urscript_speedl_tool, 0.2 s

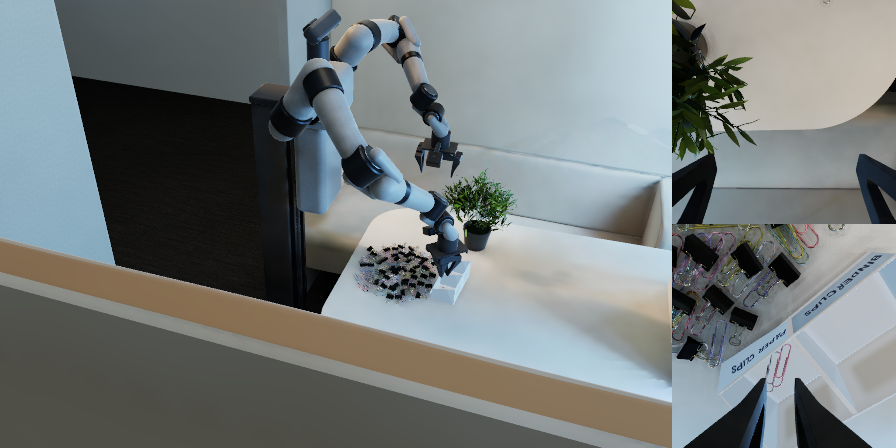R 306 1184 1487, 0 100 1, 93 -1 36, 17. L 310 1024 1786, -1 100 3, -95 -2 31, 89. Base. Camera 1248, 0 56 83, 100 0 0

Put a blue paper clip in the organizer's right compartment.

speedl(in_tool([0.108, -0.094, -0.018, 0.00, -0.01, -0.66]), a=5) # right
rq_move(203) # right
speedl(in_tool([0.000, 0.000, 0.000, 0.00, 0.00, 0.00]), a=5) # left
rq_move(2) # left
set_base([0.000, 0.000, 0.00])
